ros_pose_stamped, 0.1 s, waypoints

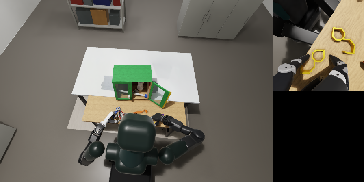R 303 -150 11, -20 28 -94, 83 56 0, 44, tips 21 64 204, 17 126 203, 3 69 135, -20 76 137, -43 84 138. L 307 133 118, 14 -97 18, 99 14 -2, 83, tips 3 64 186, 7 167 177, 20 97 133, 42 104 129, 65 111 125. Camera -82 -16 1277, 49 2 -87, 9 -100 2
right_pose: {position: {x: 0.3026, y: -0.1503, z: 0.0110}, orientation: {x: -0.460, y: -0.871, z: -0.080, w: 0.155}}
right_gripper: {position: 0.0444}
right_thumb: {thumb_x: 0.0214, thumb_y: 0.0638, thumb_z: 0.2042}
right_index: {index_x: 0.0174, index_y: 0.1265, index_z: 0.2025}
right_middle: {middle_x: 0.0034, middle_y: 0.0687, middle_z: 0.1347}
right_ring: {ring_x: -0.0202, ring_y: 0.0764, ring_z: 0.1368}
right_little: {little_x: -0.0431, little_y: 0.0844, little_z: 0.1380}
left_pose: {position: {x: 0.3072, y: 0.1335, z: 0.1184}, orientation: {x: 0.414, y: 0.490, z: -0.508, w: 0.575}}
left_gripper: {position: 0.0831}
left_thumb: {thumb_x: 0.0028, thumb_y: 0.0641, thumb_z: 0.1863}
left_index: {index_x: 0.0069, index_y: 0.1669, index_z: 0.1774}
left_middle: {middle_x: 0.0196, middle_y: 0.0969, middle_z: 0.1326}
left_ring: {ring_x: 0.0419, ring_y: 0.1038, ring_z: 0.1290}
left_little: {little_x: 0.0646, little_y: 0.1108, little_z: 0.1253}

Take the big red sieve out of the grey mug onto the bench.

right_pose: {position: {x: 0.3078, y: -0.1553, z: 0.0244}, orientation: {x: -0.458, y: -0.871, z: -0.083, w: 0.158}}
right_gripper: {position: 0.0510}
right_thumb: {thumb_x: 0.0214, thumb_y: 0.0645, thumb_z: 0.2042}
right_index: {index_x: 0.0173, index_y: 0.1254, index_z: 0.2025}
left_pose: {position: {x: 0.3084, y: 0.1238, z: 0.1222}, orientation: {x: 0.418, y: 0.482, z: -0.508, w: 0.579}}
left_gripper: {position: 0.0835}
left_thumb: {thumb_x: 0.0028, thumb_y: 0.0644, thumb_z: 0.1863}
left_index: {index_x: 0.0070, index_y: 0.1666, index_z: 0.1775}
